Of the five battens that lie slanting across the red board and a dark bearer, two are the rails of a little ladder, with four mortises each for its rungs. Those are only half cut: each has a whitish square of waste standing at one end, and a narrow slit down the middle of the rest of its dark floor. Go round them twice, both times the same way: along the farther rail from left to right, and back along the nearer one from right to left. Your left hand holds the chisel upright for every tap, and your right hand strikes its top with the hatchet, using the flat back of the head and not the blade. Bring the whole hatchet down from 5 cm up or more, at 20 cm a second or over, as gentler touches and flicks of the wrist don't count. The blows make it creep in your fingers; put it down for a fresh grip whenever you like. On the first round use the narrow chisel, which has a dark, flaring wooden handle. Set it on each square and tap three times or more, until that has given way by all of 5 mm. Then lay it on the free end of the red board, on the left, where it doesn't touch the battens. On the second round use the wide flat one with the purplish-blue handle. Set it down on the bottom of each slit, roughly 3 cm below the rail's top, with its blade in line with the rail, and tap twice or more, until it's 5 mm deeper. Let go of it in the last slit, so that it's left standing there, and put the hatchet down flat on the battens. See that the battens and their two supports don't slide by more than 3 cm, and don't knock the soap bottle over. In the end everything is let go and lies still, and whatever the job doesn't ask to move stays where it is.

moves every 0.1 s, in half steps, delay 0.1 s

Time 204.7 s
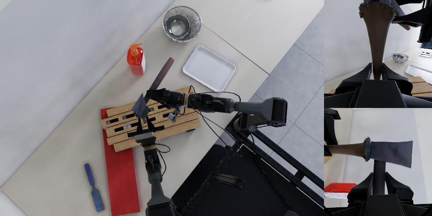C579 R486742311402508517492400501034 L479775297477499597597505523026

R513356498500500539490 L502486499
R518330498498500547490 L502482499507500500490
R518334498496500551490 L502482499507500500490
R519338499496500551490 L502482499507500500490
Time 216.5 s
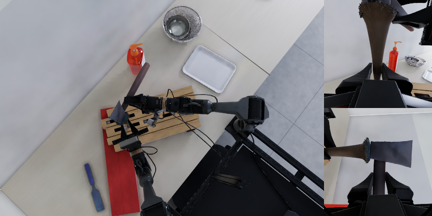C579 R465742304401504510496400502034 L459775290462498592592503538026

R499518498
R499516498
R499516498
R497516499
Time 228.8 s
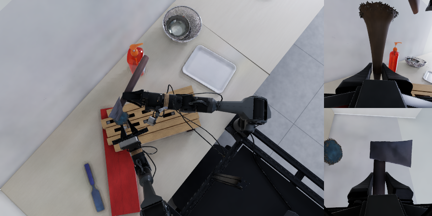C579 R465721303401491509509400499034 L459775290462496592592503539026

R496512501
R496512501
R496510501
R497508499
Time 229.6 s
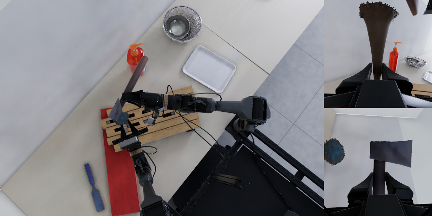C579 R465723303401492509508400498034 L459775290462496592592503539026

R493552500499500488490
R484654501498500468490
R486698500495500457490
R487662499497500463490
R492598498498500475490
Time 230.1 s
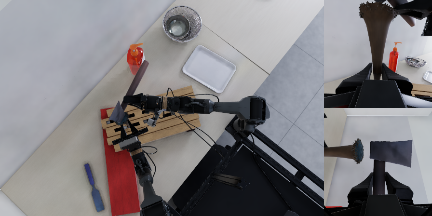C579 R464739303400503509497400501034 L459775290461496592592502539026

R496546498503500486490
R497546495506498487490
R497546495506498487490
R496546498504500485490
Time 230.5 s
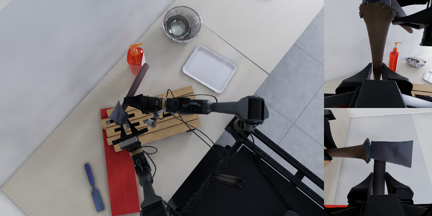C579 R464742303401505509496400503034 L459775290461496592592502539026

R496544498504500485490
R498542497504500485490
R496540498503500486490
R497538499504498488490
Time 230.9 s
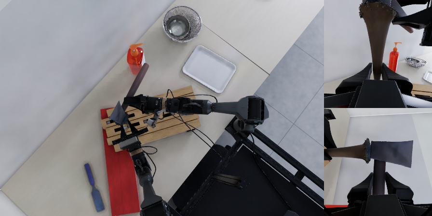C579 R464742303401504509496400502034 L459775290461496592592502539026

R497538499504500488490
R499536498502500489490
R499534498502500489490
R498532501502500489490
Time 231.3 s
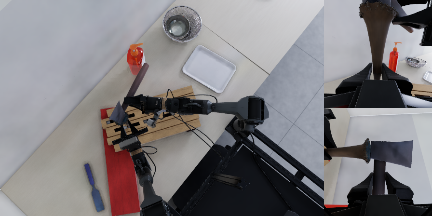C579 R464742303401504509496400502034 L459775290461496592592502539026

R498532501501500490490
R498530501501500490490
R497528499501500490490
R499528498502500492490
R499524498502500492490
R498522501502500492490
R498522501501500494490
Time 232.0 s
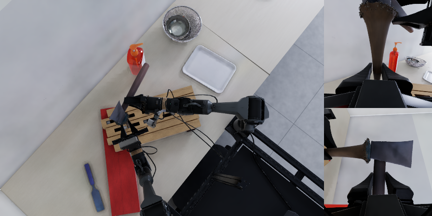C579 R465742303401505509496400502034 L459775290462496592592503538026

R497520499501498494490
R497520499501498494490
R497518499
R497516499
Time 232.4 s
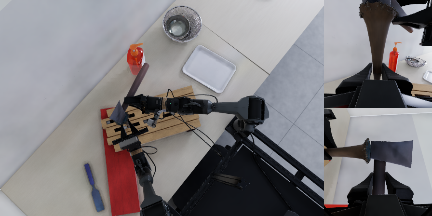C579 R465742303401505509496400502034 L459775290462496592592503538026

R497516499
R497516499
R497514499
R499514498
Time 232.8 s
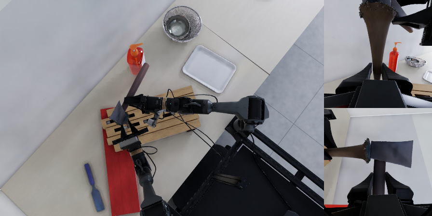C579 R465742303400505509496400502034 L459775290462496592592503538026

R499514498
R499514498
R499512498
R499512498
R500512500
R499512498
R499512498
R498512501
R498494501502500499490
R498478501502500503490
R500448500502502511490
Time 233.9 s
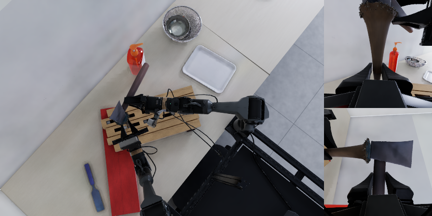C579 R465742303400505509495400502034 L459775290462496592592503538026

R503420501502502518490 L500498500
R506396501504502524490
R509370503501502531490 L500492500503498501490
R513348506500502536490 L502486499505498504490
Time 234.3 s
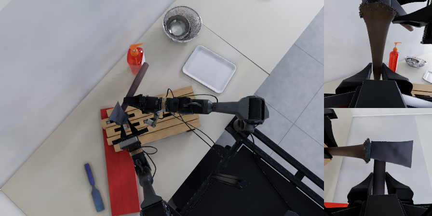C579 R464742303401508509492400499034 L459775290462496592592502539026

R515354504497502538490 L499486498
R521328505495502547490 L502482499505500504490
R522330504495502549490 L502482499506500506490
R523334506493502550490 L502482499505500504490
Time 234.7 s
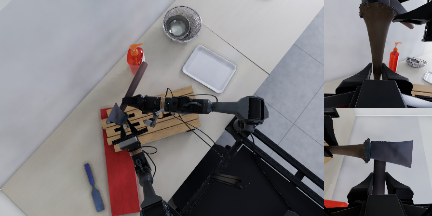C579 R463741303401511509488401496034 L459775290461496592592502539026

R525334505491502552490 L502482499506500506490
R525336505488502551490 L502482499506500506490
R525336505488502551490 L502482499506500506490
R526336507490502553490 L502482499506500506490
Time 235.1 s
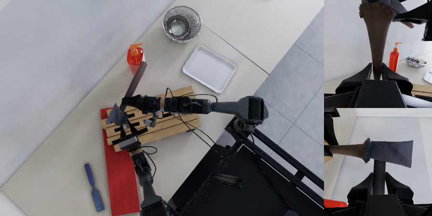C579 R463741303401512509488401495034 L459775290461496592592502539026

R523342506491500552490 L502484499505500504490
R523346506492500549490 L502484499505500504490
R524354503492500549490 L502484499
R523368499496500544490 L501486502
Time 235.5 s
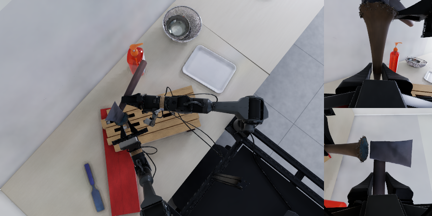C579 R463737304401510509490401497034 L459775290461495592592503539026

R526364499499500542490 L502478499508500502490
R524362503500502539490 L504468495509500503490
R521382505502502532490 L503464493509500503490
R518406509501502523490 L505454489512500504490
